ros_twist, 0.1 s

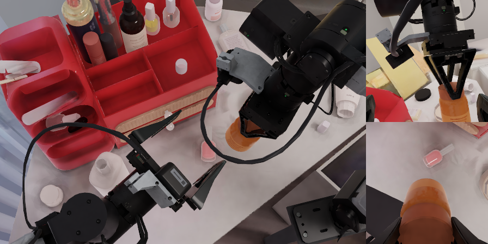R 164 -141 196, -2 31 -95, 67 -70 -25, 44. L 135 -37 249, 47 -88 11, -83 -48 -29, 93. Camera -39 24 829, 34 -8 -94, -23 -97 0

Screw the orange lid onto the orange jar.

right_twist: {linear: {x: -0.029, y: -0.045, z: -0.100}, angular: {x: -0.33, y: 0.05, z: -0.24}}
right_gripper: {position: 0.000}
left_twist: {linear: {x: -0.005, y: -0.004, z: 0.001}, angular: {x: 0.00, y: 0.00, z: 0.00}}
left_gripper: {position: 0.094}
